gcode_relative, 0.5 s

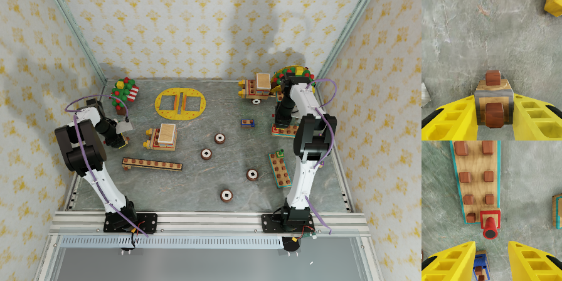R 415 -311 93, -1 0 -100, -99 14 1, 35. L 357 402 30, 11 -21 -97, -90 -44 -1, 31. Camera -165 3 954, 49 -1 -87, 0 -100 1

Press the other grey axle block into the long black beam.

T1 G91 G1 X0.0 Y0.0 Z0.0 A0.0 B0.0 C0.0 S34.1
T2 G91 G1 X-0.5 Y0.2 Z-3.5 A-0.1 B0.2 C-0.1 S0.0
